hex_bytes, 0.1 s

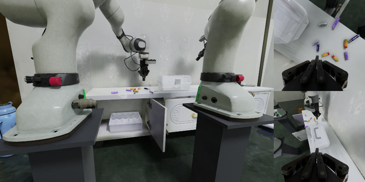R 505 -91 944, -61 79 8, 12 0 99, 0. L 62 82 979, 0 100 7, -71 5 -71, 0. Camera 498, 0 19 98, 100 0 0

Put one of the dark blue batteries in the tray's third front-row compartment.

800800800800800800FFF7F9801818802804815FED
